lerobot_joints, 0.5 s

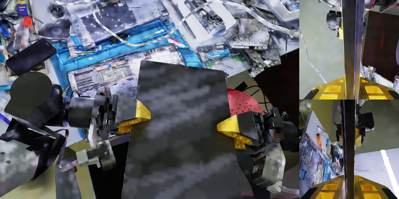R joints 41 79 24 54 -33 -81, 220 -85 211, 27 96 -1, 16 -3 99, 8. L joints -31 107 51 56 74 79, 270 59 209, -24 -97 0, -16 4 -99, 8. Camera 157 109 591, 35 -16 -92, -19 -98 10
{"right_j1.pos": 41.2, "right_j2.pos": 79.2, "right_j3.pos": 23.9, "right_j4.pos": 54.2, "right_j5.pos": -32.7, "right_j6.pos": -81.3, "right_grip.pos": 9, "left_j1.pos": -30.7, "left_j2.pos": 106.7, "left_j3.pos": 51.2, "left_j4.pos": 56.3, "left_j5.pos": 73.7, "left_j6.pos": 79.4, "left_grip.pos": 8}

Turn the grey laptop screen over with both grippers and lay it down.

{"right_j1.pos": 42.0, "right_j2.pos": 79.4, "right_j3.pos": 23.3, "right_j4.pos": 54.5, "right_j5.pos": -31.9, "right_j6.pos": -90.5, "right_grip.pos": 0, "left_j1.pos": -31.3, "left_j2.pos": 105.8, "left_j3.pos": 50.6, "left_j4.pos": 54.9, "left_j5.pos": 74.9, "left_j6.pos": 89.2, "left_grip.pos": 30}
